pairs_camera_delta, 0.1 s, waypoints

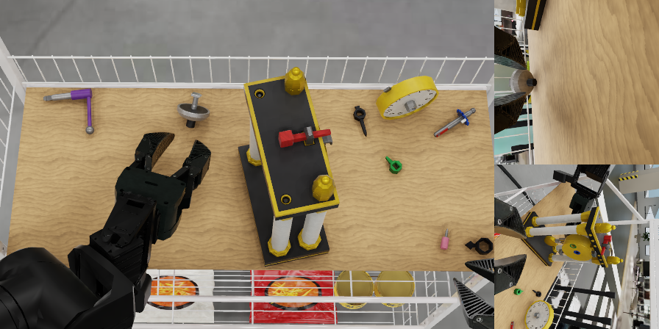R 242 124 850, -71 -45 54, 65 -71 26, 20. L -87 -30 1057, 23 -56 79, -96 -26 9, 29. Camera 1025, 0 -35 -94

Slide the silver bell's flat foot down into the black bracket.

R: position x=+0 y=+0 z=+0 rotation rx=-0.1 ry=+0.0 rz=+0.0 grip=-1 | L: position x=+3 y=-17 z=+19 rotation rx=-0.3 ry=+0.1 rz=-0.9 grip=+1
